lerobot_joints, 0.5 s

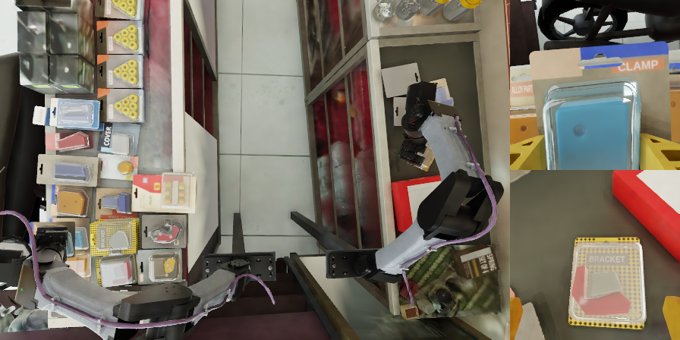R joints -13 128 87 -57 42 110, 346 -373 80, -25 -63 -73, -88 47 -10, 93. L joints 77 114 89 -41 -2 -8, 98 641 156, 6 40 -91, 100 -8 3, 54. Camera 273 188 974, 1 -6 -100, -1 -100 6
{"right_j1.pos": -12.8, "right_j2.pos": 127.9, "right_j3.pos": 87.2, "right_j4.pos": -57.2, "right_j5.pos": 42.4, "right_j6.pos": 110.5, "right_grip.pos": 100, "left_j1.pos": 77.2, "left_j2.pos": 113.8, "left_j3.pos": 89.3, "left_j4.pos": -41.5, "left_j5.pos": -1.7, "left_j6.pos": -7.8, "left_grip.pos": 58}

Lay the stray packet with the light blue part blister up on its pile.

{"right_j1.pos": -17.8, "right_j2.pos": 134.5, "right_j3.pos": 88.9, "right_j4.pos": -57.4, "right_j5.pos": 42.3, "right_j6.pos": 107.7, "right_grip.pos": 100, "left_j1.pos": 77.3, "left_j2.pos": 119.2, "left_j3.pos": 89.8, "left_j4.pos": -42.0, "left_j5.pos": -1.8, "left_j6.pos": -7.0, "left_grip.pos": 32}
